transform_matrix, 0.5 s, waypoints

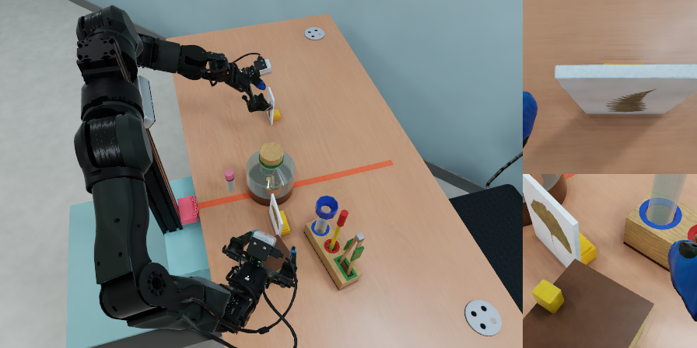R 240 -243 172, 63 69 -34, 74 -67 0, 80. L 371 273 98, 71 -5 -71, -6 -100 1, 89. Camera 122 -561 922, 15 55 -82, 96 -27 0
right matrix: 0.230 0.739 0.634 0.240 0.252 -0.674 0.694 -0.243 0.940 0.000 -0.341 0.172; gripper: 0.080
left matrix: 0.705 -0.055 0.707 0.371 -0.031 -0.998 -0.047 0.273 0.708 0.011 -0.706 0.098; gripper: 0.089

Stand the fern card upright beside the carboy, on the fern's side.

right matrix: 0.229 0.738 0.634 0.240 0.252 -0.674 0.694 -0.243 0.940 0.000 -0.340 0.172; gripper: 0.081
left matrix: 0.704 -0.057 0.708 0.385 -0.035 -0.998 -0.046 0.273 0.709 0.008 -0.705 0.067
